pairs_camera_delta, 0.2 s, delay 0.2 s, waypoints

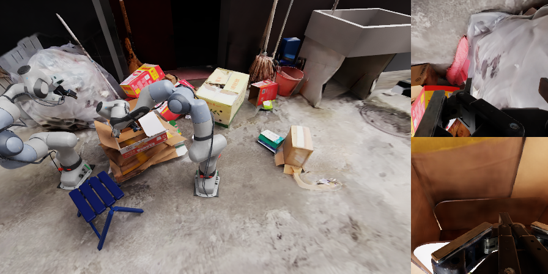R -484 -58 1337, 37 34 87, -55 -67 50, 0. L -974 -281 1311, 2 25 97, -100 -2 2, 88. Camera 1163, 2 -70 -71

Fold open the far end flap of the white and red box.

R: position x=+24 y=-35 z=-20 rotation rx=-0.1 ry=-1.2 rz=-0.8 grip=+1
